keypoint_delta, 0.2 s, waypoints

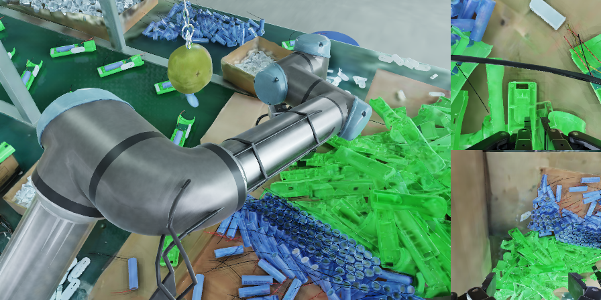R 342 356 63, 23 88 42, -90 3 43, 87. L 198 719 560, 5 97 -24, -10 24 97, 15. Camera 773, 0 77 64, 100 0 0

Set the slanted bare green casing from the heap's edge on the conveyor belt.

L499503502501500494500502503
